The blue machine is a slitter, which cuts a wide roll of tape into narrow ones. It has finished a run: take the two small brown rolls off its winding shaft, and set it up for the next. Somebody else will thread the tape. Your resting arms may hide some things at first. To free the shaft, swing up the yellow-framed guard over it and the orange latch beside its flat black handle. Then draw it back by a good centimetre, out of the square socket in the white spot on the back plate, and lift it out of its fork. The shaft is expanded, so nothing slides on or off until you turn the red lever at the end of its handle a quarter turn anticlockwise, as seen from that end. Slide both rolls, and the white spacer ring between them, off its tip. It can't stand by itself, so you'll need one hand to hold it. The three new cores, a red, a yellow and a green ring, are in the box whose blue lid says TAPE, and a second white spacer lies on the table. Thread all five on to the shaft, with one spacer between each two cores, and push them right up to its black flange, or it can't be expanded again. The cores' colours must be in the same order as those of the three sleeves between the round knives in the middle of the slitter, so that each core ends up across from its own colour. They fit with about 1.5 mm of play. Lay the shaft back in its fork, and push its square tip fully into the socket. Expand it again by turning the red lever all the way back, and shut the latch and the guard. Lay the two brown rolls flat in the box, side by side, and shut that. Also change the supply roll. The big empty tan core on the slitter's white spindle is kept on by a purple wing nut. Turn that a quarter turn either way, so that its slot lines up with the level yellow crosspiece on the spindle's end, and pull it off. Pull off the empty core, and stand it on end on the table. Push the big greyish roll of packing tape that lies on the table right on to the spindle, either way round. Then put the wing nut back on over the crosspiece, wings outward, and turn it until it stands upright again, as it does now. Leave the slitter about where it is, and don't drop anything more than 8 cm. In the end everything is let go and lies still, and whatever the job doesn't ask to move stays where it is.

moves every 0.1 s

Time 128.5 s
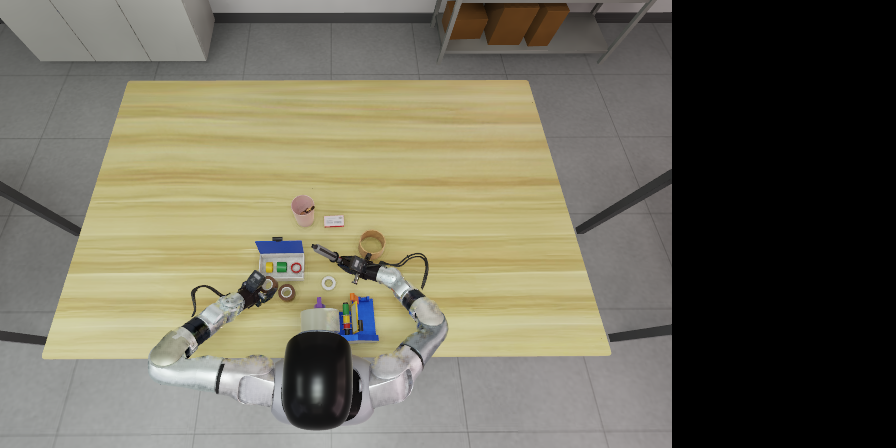C567 R504757326418539541463519409020e558715273 L451755307541573554417504556052e414692252

L486519491499494506500
L492518494499497503500
L494519495499498502500
L493522495499498502500
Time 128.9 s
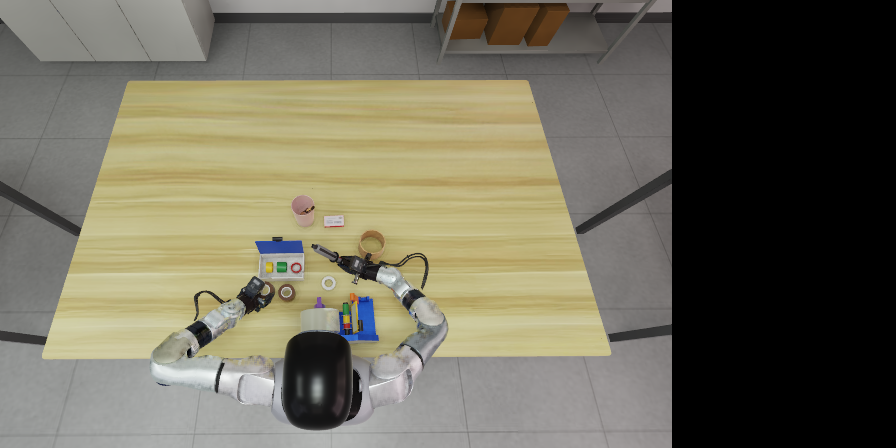C567 R504757326418539541463519409020e558715273 L449761306536575555415501553052e414695252

L492519496499497503500
L494515496499498502500
L495513496e499511497
L497512497e500511497
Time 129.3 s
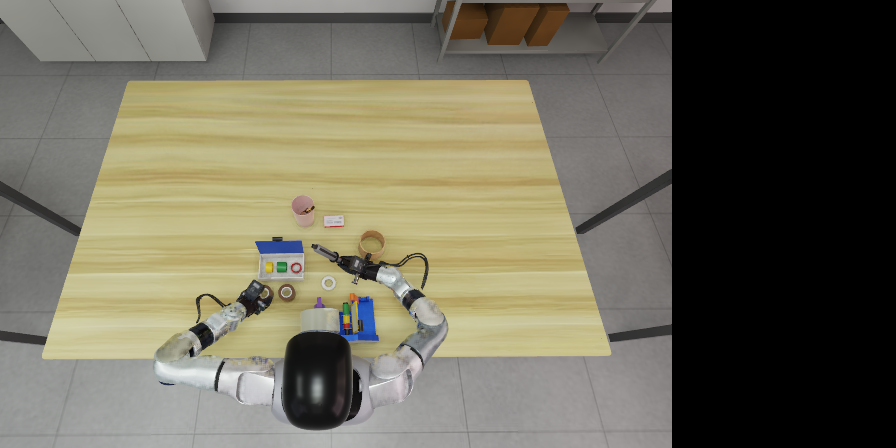C567 R504757326418539541463519409020e558715273 L447767304533577555414501551052e414698253

L498509500
L498506503
L498509499
L498507498
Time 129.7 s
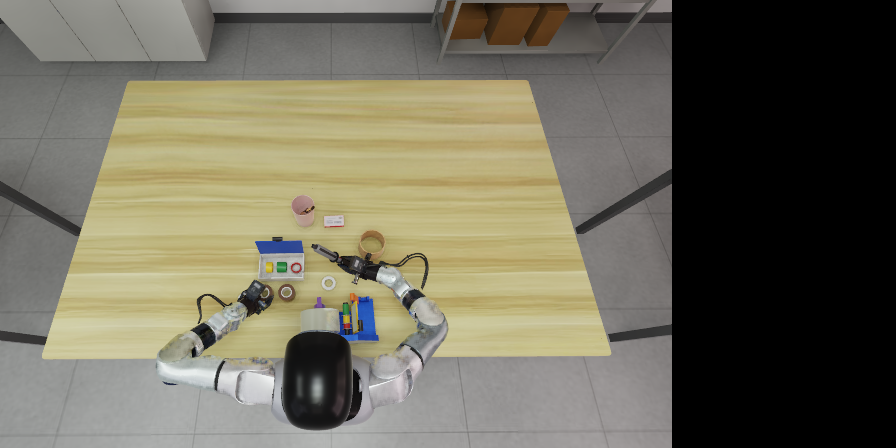C567 R504757326418539541463519409020e558715273 L447769305533576556414500551052e414701253

L498506497500500501515
L498504496499500501515
L499504496499500500510
L498504495
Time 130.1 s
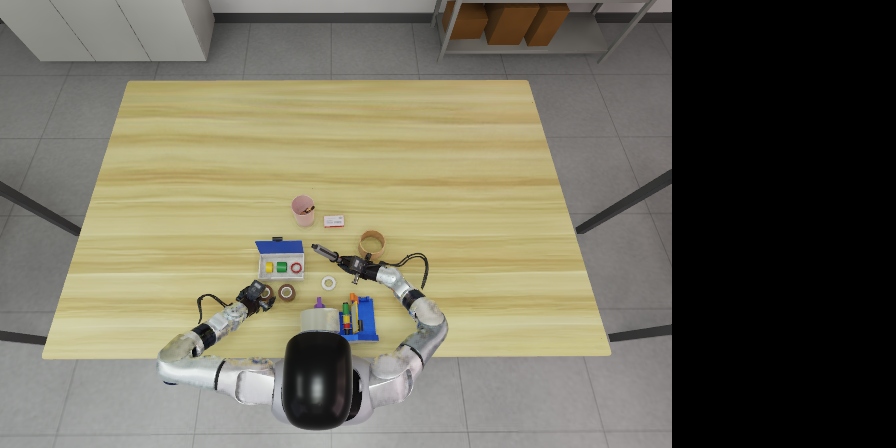C567 R504757326418539541463519409020e558715273 L447769305533576556414499551065e414701253

L498504496
L499503497
L499501498
hold
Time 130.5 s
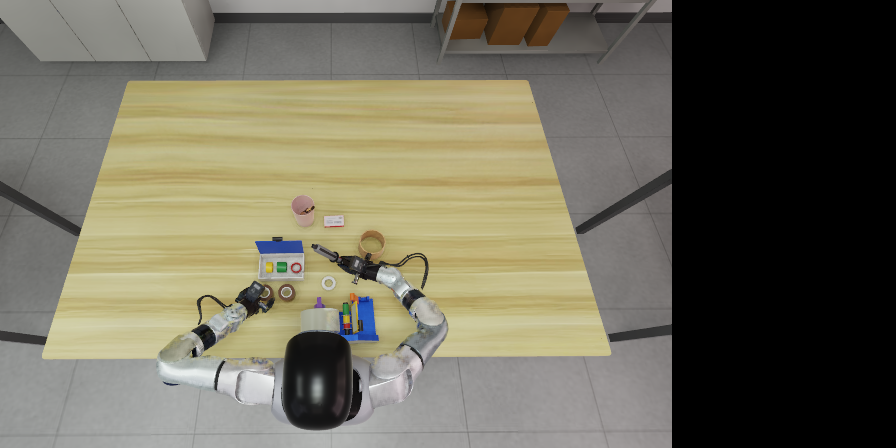C567 R504757326418539541463519409020e558715273 L447770305532576556414499551065e414701252

hold
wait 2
L502486501499500501500
L503472503499501502500
L506474506497506506500
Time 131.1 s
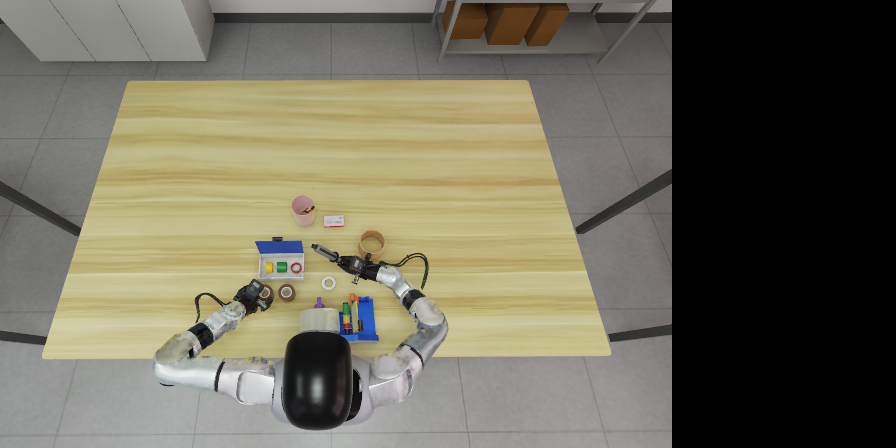C567 R504757326418539541463519409020e558715273 L447764305531577555415497552065e414698253

L509485507495511510500
L509494508493514513495
L507497508492515515495
L505498509493515516494
